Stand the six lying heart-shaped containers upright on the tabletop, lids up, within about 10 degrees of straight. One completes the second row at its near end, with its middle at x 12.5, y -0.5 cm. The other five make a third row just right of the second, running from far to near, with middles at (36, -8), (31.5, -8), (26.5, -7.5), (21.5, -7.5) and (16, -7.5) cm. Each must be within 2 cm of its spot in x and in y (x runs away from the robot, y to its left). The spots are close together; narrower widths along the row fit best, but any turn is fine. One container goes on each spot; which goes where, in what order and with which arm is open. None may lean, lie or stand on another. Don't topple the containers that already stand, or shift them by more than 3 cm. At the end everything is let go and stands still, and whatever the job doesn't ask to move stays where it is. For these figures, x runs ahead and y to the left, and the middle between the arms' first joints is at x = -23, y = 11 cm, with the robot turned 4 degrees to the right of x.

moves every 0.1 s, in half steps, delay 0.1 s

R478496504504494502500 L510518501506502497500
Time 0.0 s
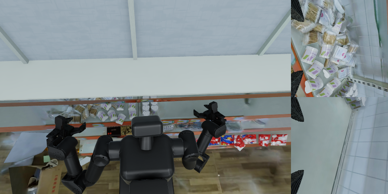C560 R605799401465558574590501543095e579791294 L388767361528558577594499467095e411780264

R455490508508488505500 L518538504512502495500
R417484513513478507500e492500481 L534558507517494485495
R390478517519470510500e492500477 L547568508520486478495e651538475
R379482510517468511500 L547550508514482477494e623518472
R375482509515470513500 L536534499504480480500
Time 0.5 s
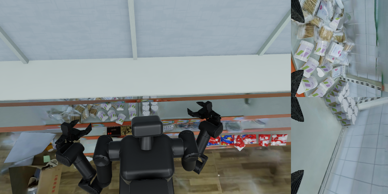C560 R584794405446545571580500560095e576792291 L396780362527543586596491474090e430785259

R371482501511476513500e482502476 L538518505500474480500
R370482493509480511500e487498465 L533524495492468477500
R423496485504488504494e501494468 L521520490493480487494e503434420
R475500492500496502494e514494479 L507516487494494496494e501466464
R449500484500498502495 L524508498489484485495e499490490
